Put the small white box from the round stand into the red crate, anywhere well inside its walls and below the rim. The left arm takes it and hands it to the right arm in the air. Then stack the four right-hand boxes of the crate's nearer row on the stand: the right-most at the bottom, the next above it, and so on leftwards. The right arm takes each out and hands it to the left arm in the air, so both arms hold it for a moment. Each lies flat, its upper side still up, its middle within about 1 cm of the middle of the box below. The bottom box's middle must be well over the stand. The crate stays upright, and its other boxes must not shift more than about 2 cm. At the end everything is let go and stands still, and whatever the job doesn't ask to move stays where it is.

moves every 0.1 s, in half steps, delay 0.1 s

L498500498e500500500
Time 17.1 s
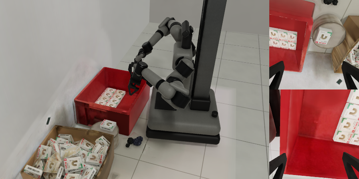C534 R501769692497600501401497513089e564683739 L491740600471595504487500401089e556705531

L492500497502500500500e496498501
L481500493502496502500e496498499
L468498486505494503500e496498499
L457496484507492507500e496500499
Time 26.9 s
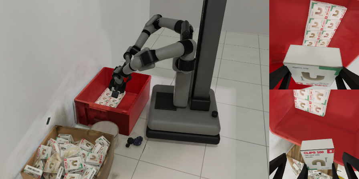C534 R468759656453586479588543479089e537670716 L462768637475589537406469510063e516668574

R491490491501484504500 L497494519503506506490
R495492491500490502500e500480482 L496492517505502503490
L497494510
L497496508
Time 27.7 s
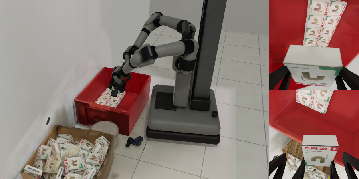C534 R466758655454585476589545487089e537665712 L462768639475589538406468514063e516665579

L497498505
L497498505
L497498506
L497498506
L497498506
L497498506
L497498506
L499498504
hold
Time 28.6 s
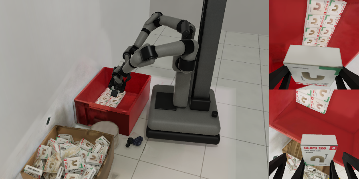C534 R466758655454585476589545487089e536665712 L462768640474589539407467514063e516665579

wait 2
R500514482500502498500
R499530464499502496500
R493542465
R485540478e472506459 Le504482528
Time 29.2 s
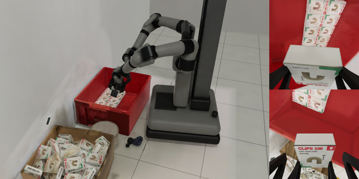C534 R466762651456586476590542487089e534666709 L462768640474588539407467513063e516664580

R483532490e480494456 Le505478534
R483518490 L496496503
R486504484499498504495 L495494509
R493504493498500502495 L499498504
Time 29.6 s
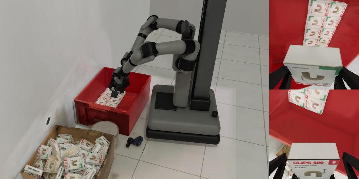C534 R464769649456587476590542487088e529667703 L462769639475589538406468513063e517662583

R496504499498500502480e498480472
R494502499500500502482e499474464 Le502492514
R494494499503500504470 Le502492514
R497492492500500502479 L495494505
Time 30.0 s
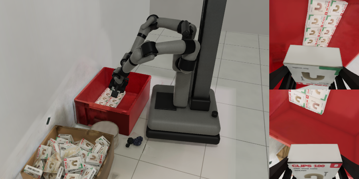C534 R463769649456586476590542486064e529665699 L462768639475589539406467513063e517662584

R500496498500500500483e502486482
R502498498498500500483e501484478
R499494490498498502483
R499496494
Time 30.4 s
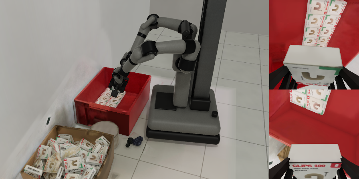C534 R463769650456586476590542486062e529663696 L462768640474588539406467513063e517661585

R499498494 L500500498498500500514
R499498494 L500500498
R499498494 L500498500500500500519
R499498496 L502498500500500500511
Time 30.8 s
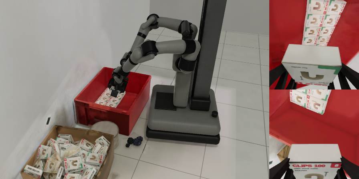C534 R463769650455586476590542486062e529663696 L462768640474588539407467513073e517661585

R501514510e497502494 L503498495500500500506
R503530522500502500490e496510499 L505496495500500502500
R507552519499516490490 L507490493501500504500
R514568510498528482490 L506484487501500506500
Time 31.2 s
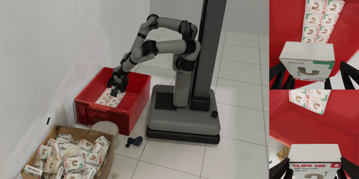C534 R463771650455586475589543487062e529663695 L462767640473588539407466513084e517661585

R519568491495532478490 L510478483499500508500
R515552476493534481490 L515476480499500508500
R511548476492534483490 L515472480501502510500
R511552480492534483490 L513470476502500512500
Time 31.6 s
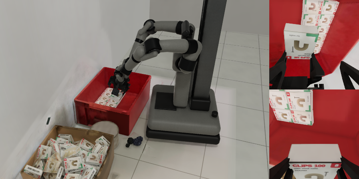C534 R467783651463591482589529465062e524672695 L463763638468586539409461512084e521656583

R516564484491534481490 L510482484501500506500
R515570480489534481490 L507494495
R514576484490528485490 L506502499
R513578488490522489490 L506502499
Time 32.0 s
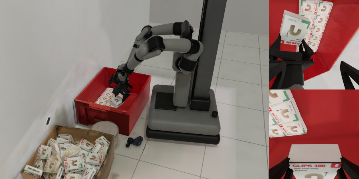C534 R468796647471594483579514441062e520684694 L464758635464584540411456511084e525653581

R511578490490520489490 L506504499
R507548489495512493490 L506504499
R505548491497506496490 L506504499
R501560494498506498490 L506502499
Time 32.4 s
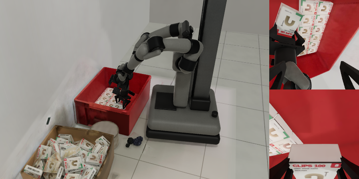C534 R470809646475595482572507431062e519696693 L464758635464584540411456511084e525653581

R506574497495508497490 L506502499
R509558495 L506502499
R507546493 L506502499
R503540492498500500490 L506504499
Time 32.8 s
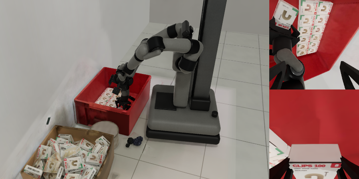C534 R470821646475595482569504428062e519706691 L464758635464584540411456512084e525653581

R501538494498502498490 L504502499
R505532495 L504502499
R505524493
R503520494
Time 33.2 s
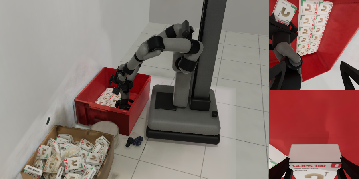C534 R470827646476595482569504427062e519711688 L464758635464584540411456512084e525653580

R501516494498502500490
R501514494
R501512496
R500512498
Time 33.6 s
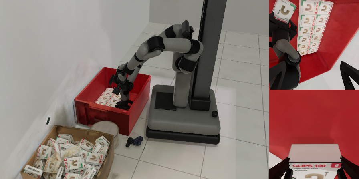C534 R470831646475595482568503427062e519714687 L464758635464584540411456512084e525653580

R501512496
R501510496
R501506494
R501502496
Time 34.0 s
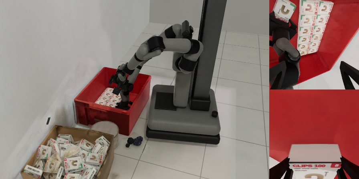C534 R470832646475595482568503427062e520716686 L464758635464584540411456512084e525653580

R503502495
R502502498
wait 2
R502502498
R502502498
R504502497
R504502497
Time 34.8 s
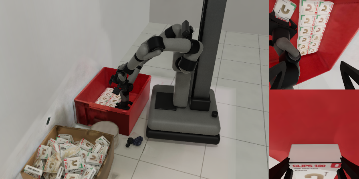C534 R470832646475595481568503427062e520716686 L464758635464584540411456512084e525653580

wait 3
R502504502500500500514
R502504502500500500505
R502502500500500498523
R502502502500502498518
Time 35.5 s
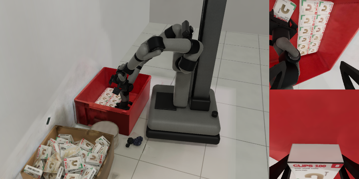C534 R470833645475595481568503427072e520716686 L464758635464584540411456512084e525653580

R502490500500500500513
R500478502
R496464503
R492458513
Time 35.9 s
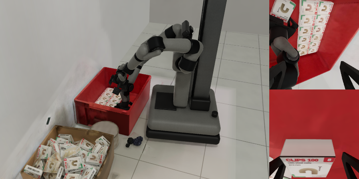C534 R471830642476595478569501428087e519714687 L464758635464584540411456512084e525653580

R491430521504504499500
R491404523504506499500
R481426551505518503493
R473462580505528503493
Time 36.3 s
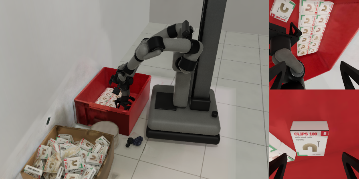C534 R471816643476595479567501426086e519704692 L464758635464584540411456512084e525653580

R483488579504526501500
R486492575504526501493
R484490573504530501493
R484490563502526502500
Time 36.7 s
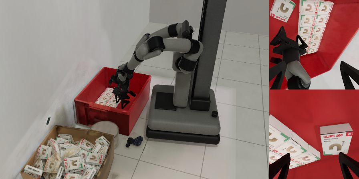C534 R468814657472595486554504416077e521699699 L464758635464584540411456512084e525653580

R483490565502526502493
R482490575504530501493
R483490565504524501500
R485492569502526502492
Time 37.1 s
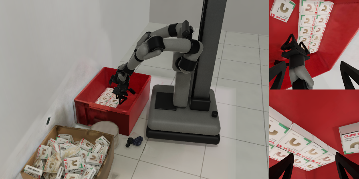C534 R465812670470595494536505407066e523698705 L464758635464584540411456512084e525653580

R486494573502530502492
R489496568504526501500
R491500570504526499492
R492502574502530500491
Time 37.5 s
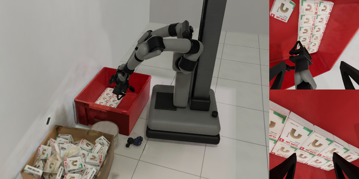C534 R463811680468595499522507403057e525697708 L464758635464584540411456512084e525653580

R495502569502526500495
R502508570504526499490
R504512572504530499490
R505512564502526500495
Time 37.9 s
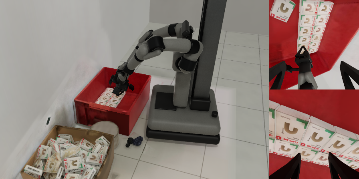C534 R462812693469595507502508400041e527698712 L464758635464584540411456512084e525653580

R510516569504526499488
R509516567504528499488
R511518565502526500494
R508510543502516500500
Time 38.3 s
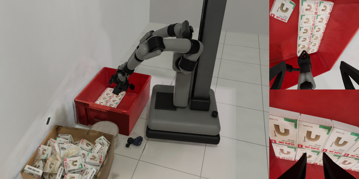C534 R463815704471595513486509401025e529700714 L464758635464584540411456512084e525653580

R507508533502512500487
R505508534502514500487
R507510533502514500494
R508508531502512500500
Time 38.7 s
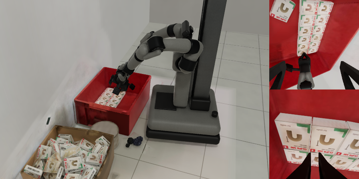C534 R464818712472595517476510403011e530702715 L464758635464584540411456512084e525653580

R506506527500510500500
R503504524500508500500
R505504522502508500500
R504502518502506500500
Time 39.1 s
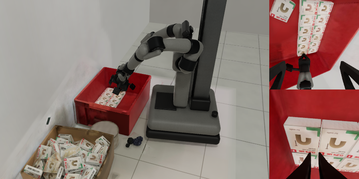C534 R465820716473594519471510405011e530703716 L464758635464584540411456512084e525653580

R502502516500506498500
R500500518500508500500
R502502516500506500500
R505502509
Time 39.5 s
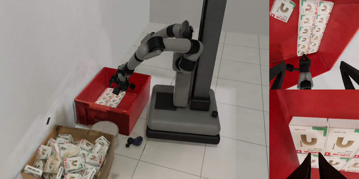C534 R465820718473594520468511406011e531704716 L464758635464584540411456512084e525653580

R503500504
R501496504
R501496504
R501496506
R501498506
R501498506
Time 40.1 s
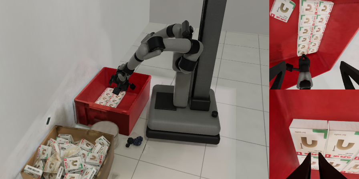C534 R466821718474594520467511406011e531704716 L464758635464584540411456512084e525653580

R501498504
R499498504
R501498504
hold
R502510514
R504522528500504500500
R505532520
R505536503
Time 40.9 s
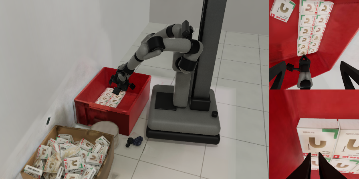C534 R466823724474594521464511407011e531706716 L464758635464584540411456512084e525653580

R503534490
R505530491
R509518491
R514510488
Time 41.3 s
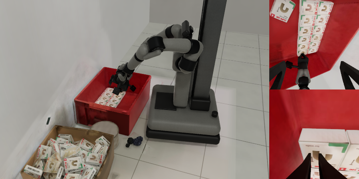C534 R467828724475594522463511408011e530710714 L464758635464584540411456512084e525653580

R528510486
R540508482
R546510484
R546510486
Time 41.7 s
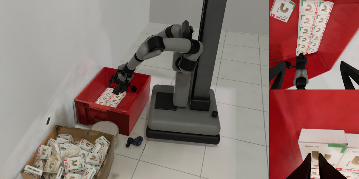C534 R469828722472594522464511407011e532709716 L464758635464584540411456512084e525653580

R548510483
R550512485
R545512490
R541512492
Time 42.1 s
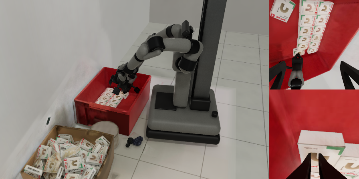C534 R475828719471594521465510407011e535707720 L464758635464584540411456512084e525653580

R534508495501500494500
R526502496501500494500
R518488500499500494511
R514478500499500496511
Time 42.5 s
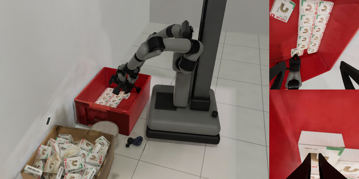C534 R479828718473594521465510407014e536705721 L464758635464584540411456512084e525653580

R505472503506500497524
R494468503510500497519
R488474502510500497528
R492482501510500497519
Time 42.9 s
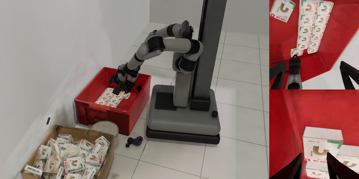C534 R480823718475594524465514407043e536701722 L464758635464584540411456512084e525653580

R496488499510500497528
R497490496507500495519
R495494495504498497510
R496496501
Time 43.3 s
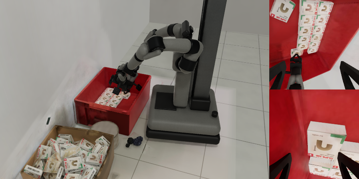C534 R479821719478593529465520409073e536700721 L464758635464584540411456512084e525653580

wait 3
R497504496498502500500
R497510492494504503500
R498520488489506506505
R500532482481510507500
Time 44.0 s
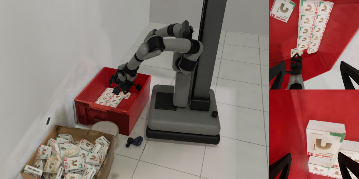C534 R479821718477593528464519409075e535701721 L464758635464584540411456512084e525653580

R503540492486508504500
R504544499
R503538495
R503532494
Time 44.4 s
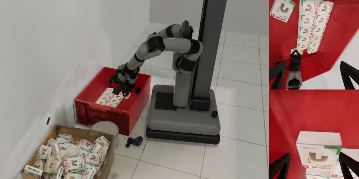C534 R479828717476594523459512409078e535706720 L464758635464584540411456512084e525653580

R500520498
R497510496
R495504495500500500485
R495502497500500500485
